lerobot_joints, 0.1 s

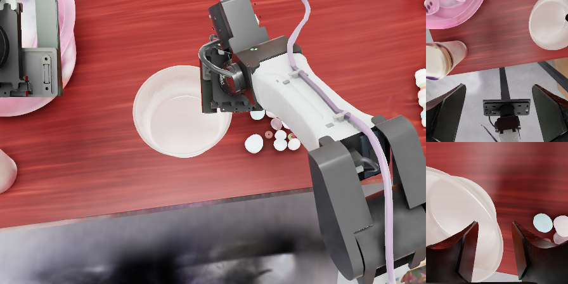R joints 22 109 74 -30 -5 18, 372 -9 48, 37 24 -90, 13 -97 -21, 44. L joints 10 87 110 -87 6 9, 281 228 305, 47 -3 -88, -2 -100 2, 87. Camera -8 -8 860, 36 2 -93, 1 -100 -2
{"right_j1.pos": 22.4, "right_j2.pos": 108.6, "right_j3.pos": 73.9, "right_j4.pos": -29.7, "right_j5.pos": -4.9, "right_j6.pos": 18.2, "right_grip.pos": 50, "left_j1.pos": 10.0, "left_j2.pos": 86.6, "left_j3.pos": 110.5, "left_j4.pos": -86.8, "left_j5.pos": 5.9, "left_j6.pos": 9.4, "left_grip.pos": 100}

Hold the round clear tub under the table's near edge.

{"right_j1.pos": 22.5, "right_j2.pos": 107.8, "right_j3.pos": 73.8, "right_j4.pos": -29.6, "right_j5.pos": -4.3, "right_j6.pos": 18.3, "right_grip.pos": 50, "left_j1.pos": 10.0, "left_j2.pos": 86.6, "left_j3.pos": 110.5, "left_j4.pos": -86.8, "left_j5.pos": 5.9, "left_j6.pos": 9.4, "left_grip.pos": 100}
